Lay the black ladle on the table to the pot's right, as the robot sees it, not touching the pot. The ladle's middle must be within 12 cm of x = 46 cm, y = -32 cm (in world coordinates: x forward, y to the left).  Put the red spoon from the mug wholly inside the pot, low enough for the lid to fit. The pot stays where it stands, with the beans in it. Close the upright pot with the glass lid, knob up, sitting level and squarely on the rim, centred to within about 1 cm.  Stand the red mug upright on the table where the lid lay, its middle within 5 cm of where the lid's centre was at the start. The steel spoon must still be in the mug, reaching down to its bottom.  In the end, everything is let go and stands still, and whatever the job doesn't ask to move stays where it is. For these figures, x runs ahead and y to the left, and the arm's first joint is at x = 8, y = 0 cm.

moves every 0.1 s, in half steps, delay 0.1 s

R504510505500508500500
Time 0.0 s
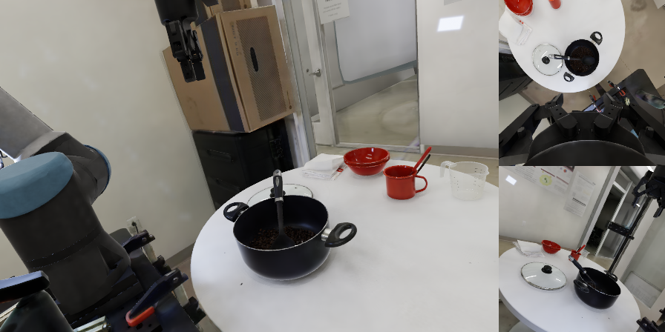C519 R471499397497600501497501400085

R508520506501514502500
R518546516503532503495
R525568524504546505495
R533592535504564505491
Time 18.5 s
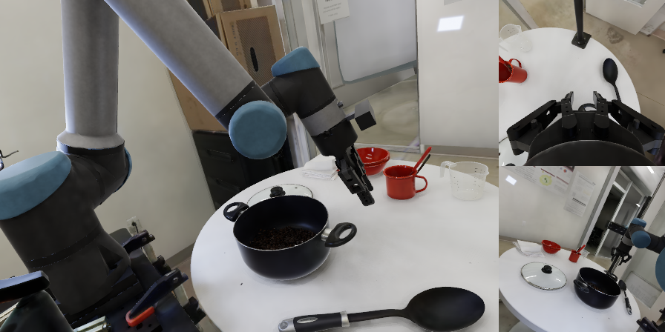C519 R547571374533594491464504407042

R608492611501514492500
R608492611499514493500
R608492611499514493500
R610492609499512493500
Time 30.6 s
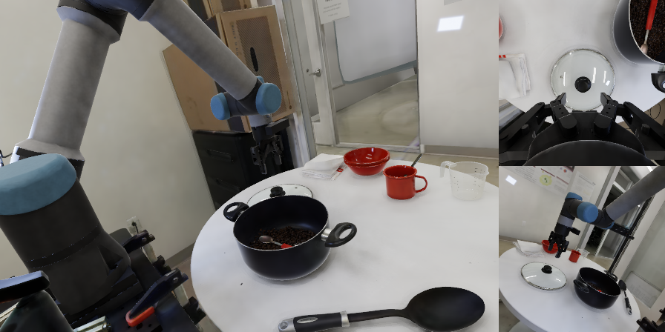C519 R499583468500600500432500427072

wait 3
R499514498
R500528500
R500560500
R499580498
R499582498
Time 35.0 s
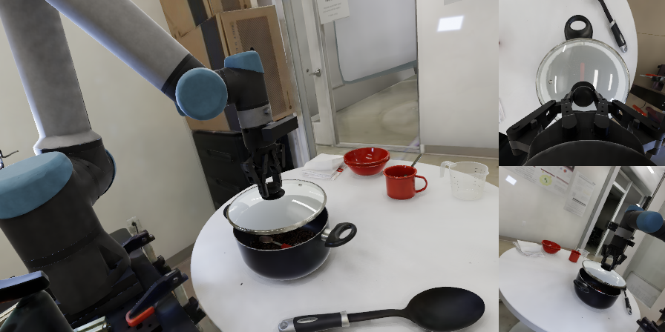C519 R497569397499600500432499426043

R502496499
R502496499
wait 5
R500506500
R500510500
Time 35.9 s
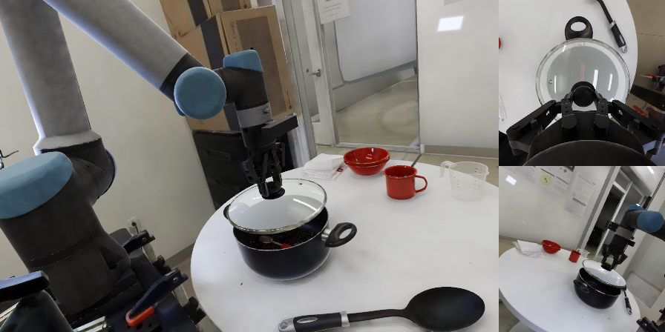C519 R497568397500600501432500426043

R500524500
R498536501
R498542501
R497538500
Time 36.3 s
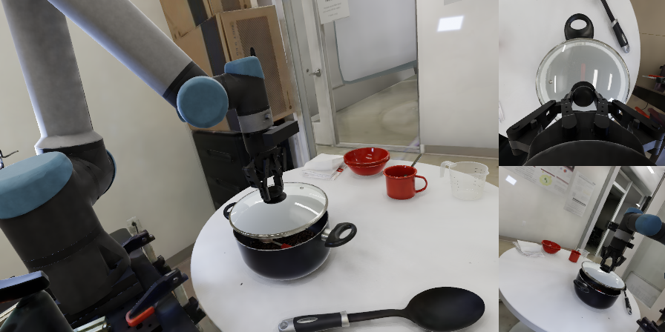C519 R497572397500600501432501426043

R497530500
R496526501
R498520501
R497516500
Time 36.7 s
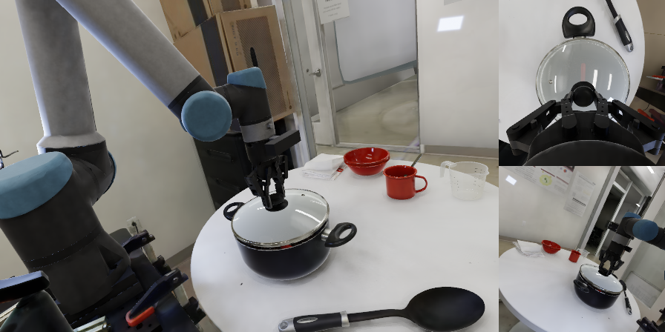C519 R497577397500600501432501426043

R497510500
R497506500
R498504501
R498504501
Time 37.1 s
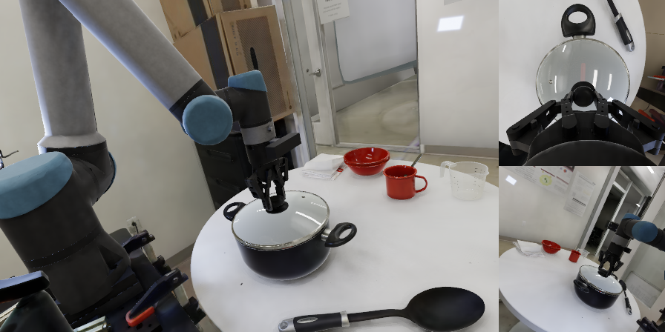C519 R497578397500600501432500426043

hold
hold
hold
hold
R500498500500500500514
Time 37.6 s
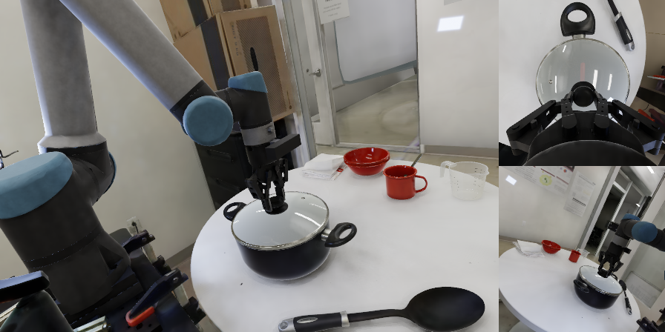C519 R497579397500600501432500426043

R500498500500500500508
R500498500499500498521
R501498502499500498517
R500484500500500500513
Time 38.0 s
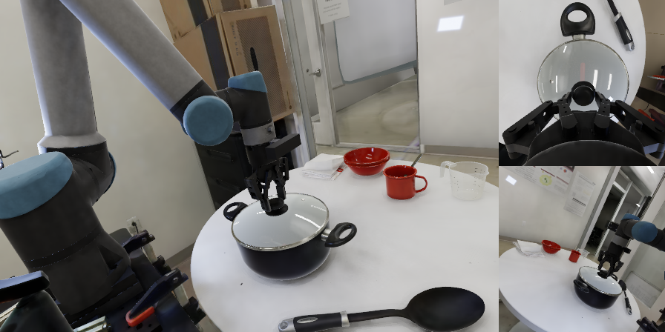C519 R497579397500600500432500426057

R500470500
R507434502
R515410506
R561428525
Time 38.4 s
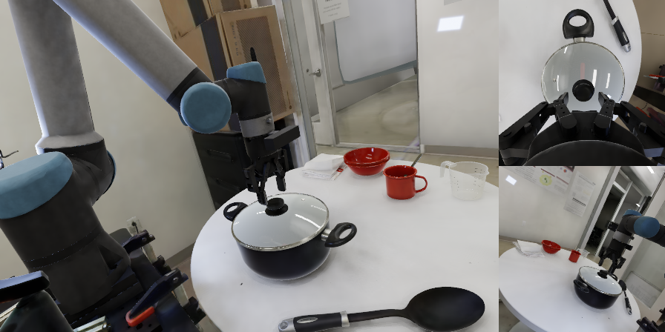C519 R497572398499600500432500426064

R604468542
R635506555499500498495
R635518555500500500495
R634526556500500500491
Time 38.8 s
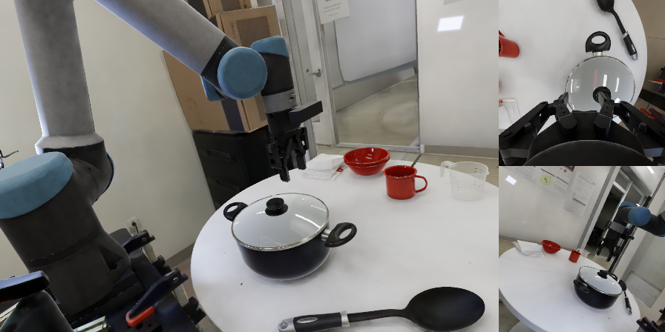C519 R515565405500600500432500426062

R634528556
R634528556500500500492
R635528555500500500495
R634528556498500501492
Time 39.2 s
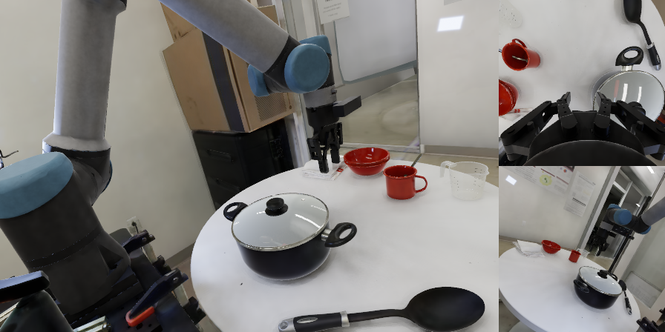C519 R540570415500600500432500426053

R632530555498500501495
R634528556498500501492
R632530555500500500495
R620528552500500500493
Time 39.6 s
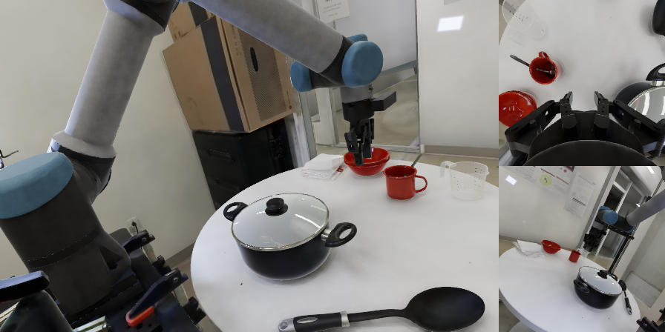C519 R565574425500600500432500426045

R606526545
R573520533
R549516522
R518510509
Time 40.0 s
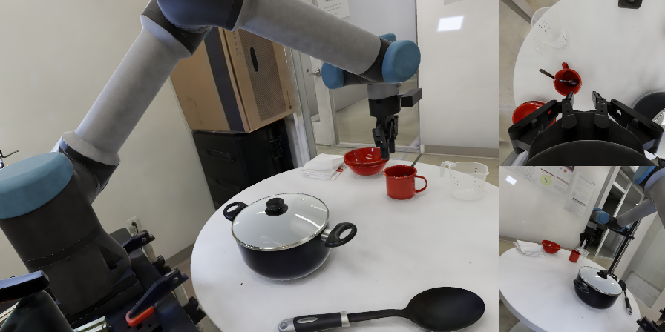C519 R583577432501600500432500426039

R507506505
R497506500
R497506500
R497506500
R497506500
R497504500
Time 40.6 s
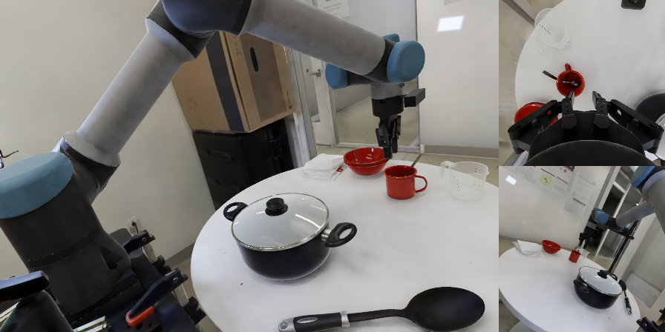C519 R585578433500600500432500426039

R497504500
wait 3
R502516499
R503528497
R506558495
R509578492
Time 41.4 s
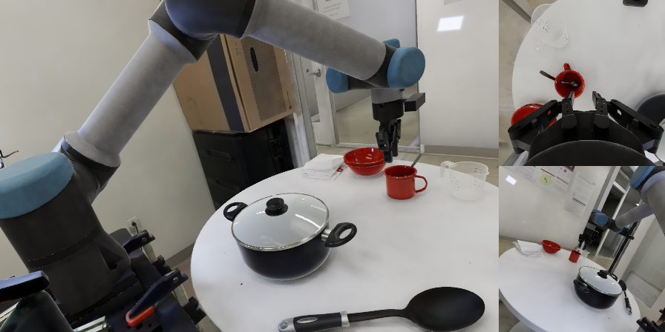C519 R585582433500600500432500426039

R508584491
R506572492
R506550495
R505542496
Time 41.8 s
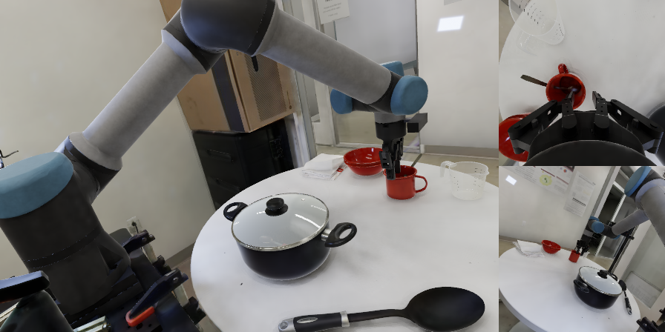C519 R585596432500600500432500426039

R505526496
R505518496
R505504496500500500487
R505500496500500500487
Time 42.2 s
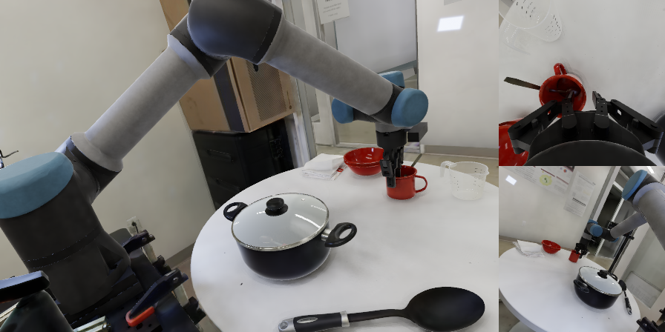C519 R585601432500600500432500426039

R506496495500500500477
R506494495500500500488
R505494496500500500475
R503494497500500500486
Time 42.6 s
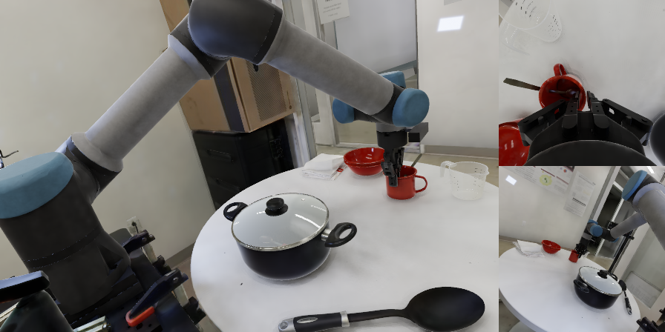C519 R586601432499600500432499426016

R504492499502500499485
R504490499502500499494
R502480499500500500494
R502470499500500500494
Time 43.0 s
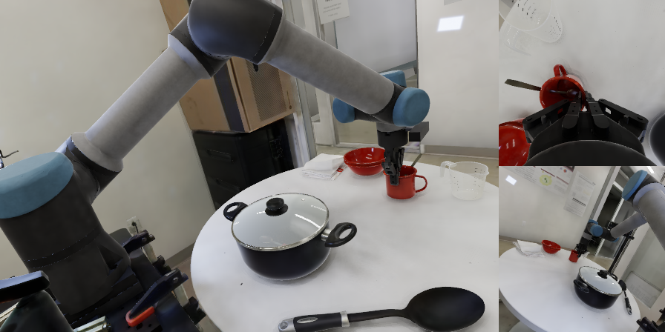C519 R586600432500600500432500426005

R502442499
R506420501
R504424499
R504442499
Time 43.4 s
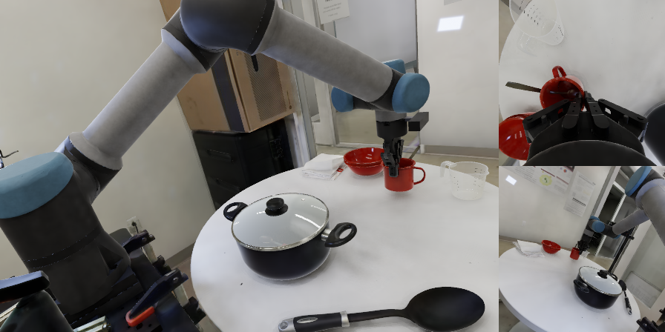C519 R586592432499600500432499426005

R504466499
R504478499
R504486499
R504486499
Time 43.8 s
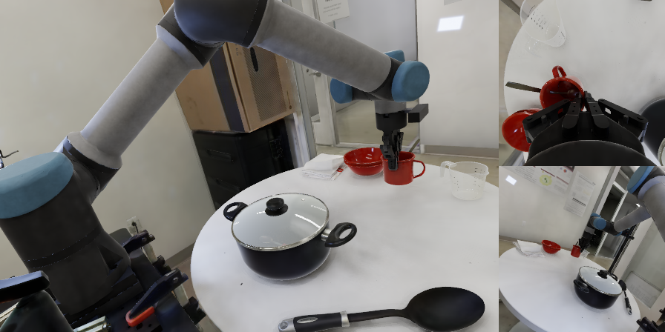C519 R586588432499600500432499426005

R503490500
R503496500
hold
hold
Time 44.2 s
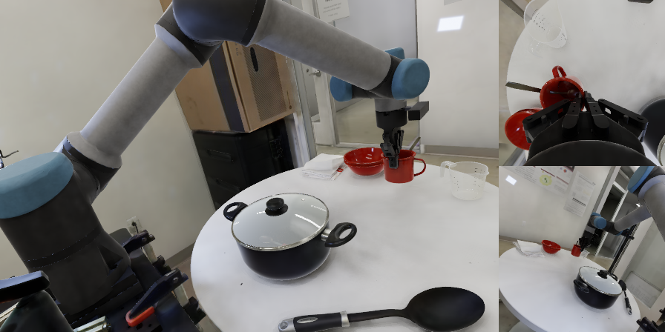C519 R586586432500600500432500426005

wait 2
R485498504
R471496508
R434494520
R406492530
R369490542
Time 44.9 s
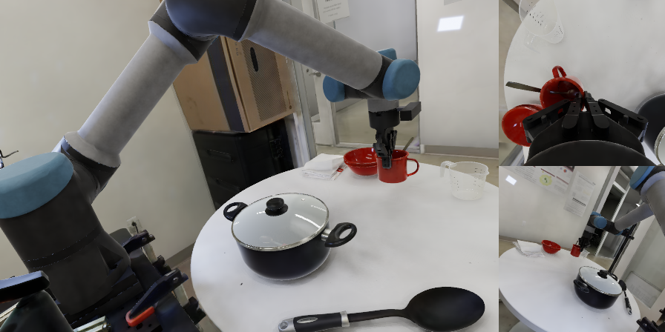C519 R579586434500600500432500426005

R356488548
R345490551
R345492551
R346494548
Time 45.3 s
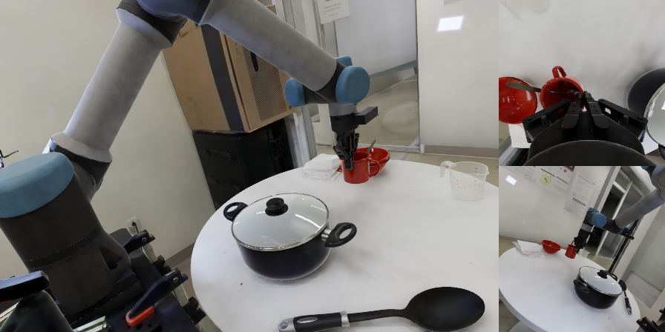C519 R554584441500600500432500426005

R346496548
R346498548
R344504549
R346508548
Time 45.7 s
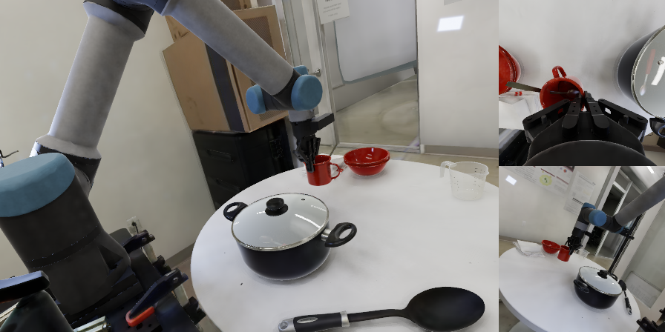C519 R526583450500600500432500426005

R344512549
R358530544
R368546540
R416564524
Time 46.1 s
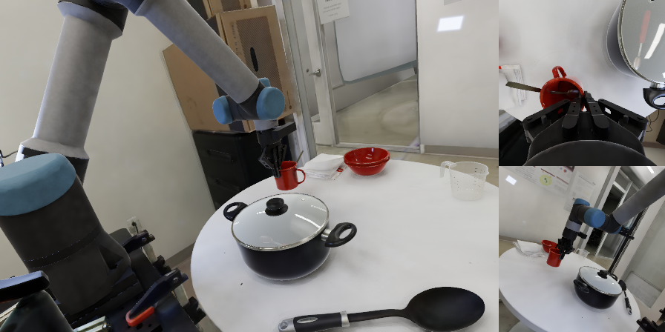C519 R500586458500600500432500426005

R453570512
R487560500
R489544499
R493528498
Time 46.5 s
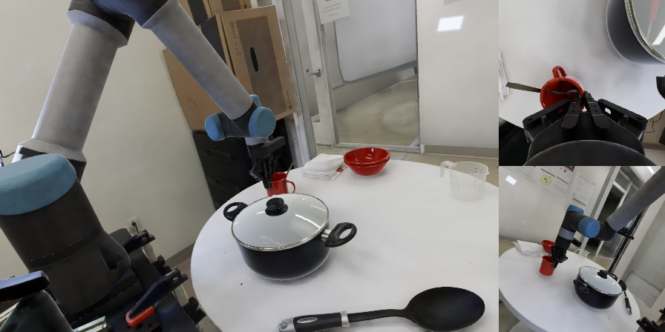C519 R492596461500600501432501426005

R493522498
R493514498
R493510498
R494508499
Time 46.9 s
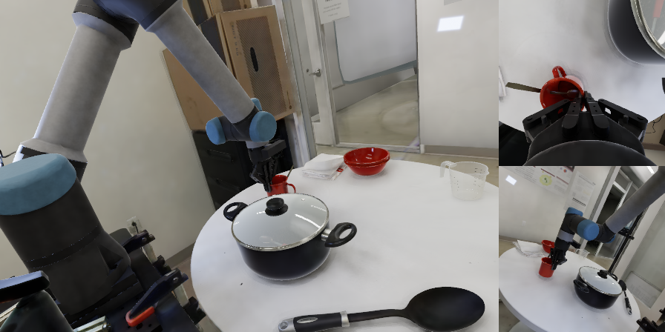C519 R492598461500600501432501426005

R494508499
R494506499
R497504500
hold
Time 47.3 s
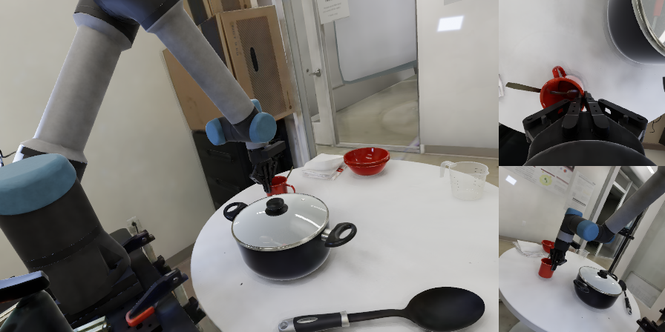C519 R492599461500600500432500426005

hold
hold
hold
R500500500500500500514
R500500500500500500509
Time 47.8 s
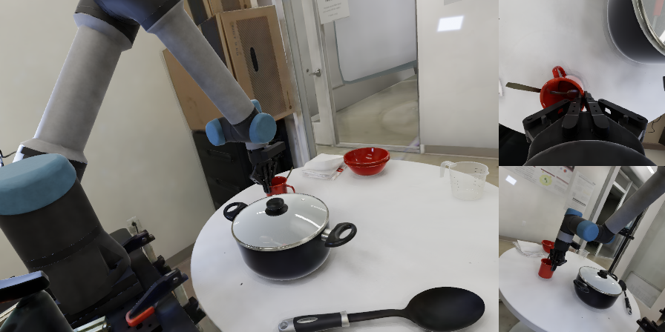C519 R492599461500600500432500426005

R500498500500500500525
R500498500500500500515
R500486500500500500516
R500472500
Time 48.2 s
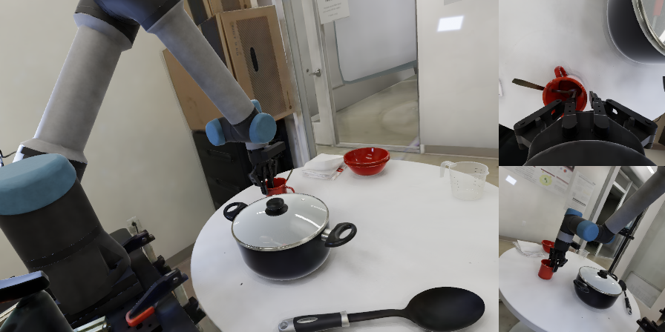C519 R491599460500600500432500426028

R500436500500500500505
R500410500
R501380502500500500507
R501368502
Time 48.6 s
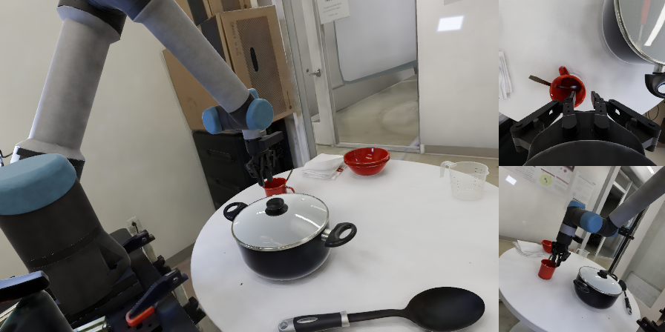C519 R491588460499600500432499426034

R503370503502500499507
R501382502
R503416503
R504440502
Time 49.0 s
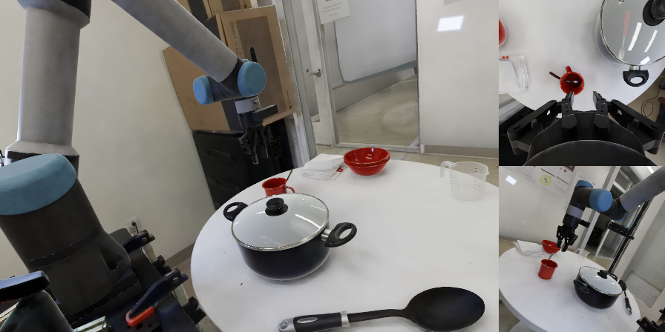C519 R491567460499600500432499426041

R504472502
R503484500
R501492502
R503492500
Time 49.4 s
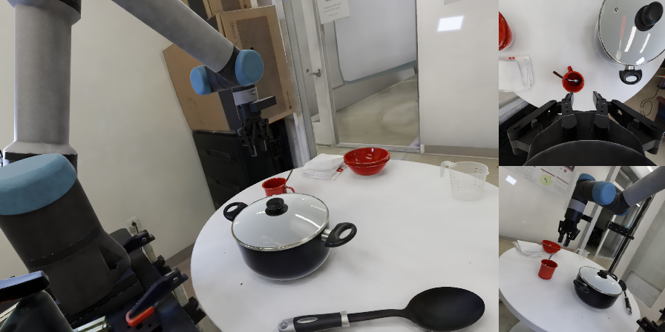C519 R491562461499600500432500426041

R503494500
R503494500
R500496500
hold
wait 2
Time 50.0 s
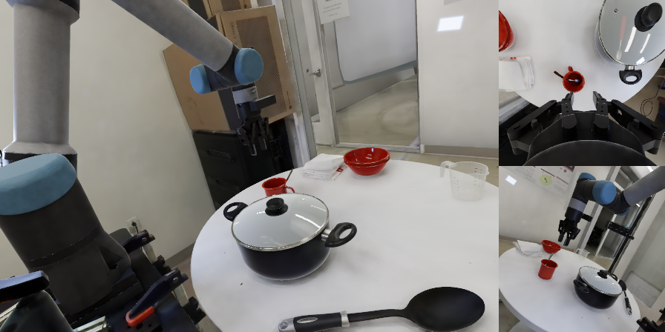C519 R492561461500600500432500426041

hold
hold
hold
hold
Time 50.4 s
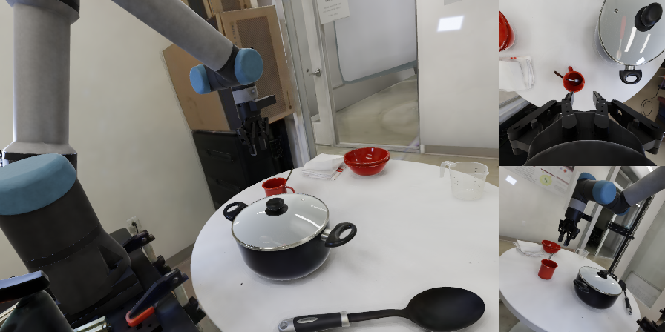C519 R492561461500600500432500426041

hold
hold
hold
hold
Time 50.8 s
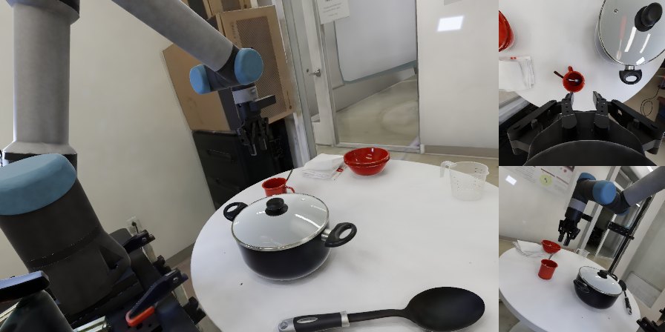C519 R491561461500600500432500426041

hold
hold
hold
hold
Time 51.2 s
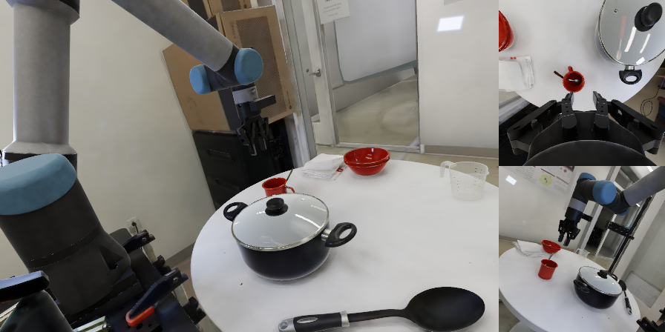C519 R491561461500600500432500426041

done
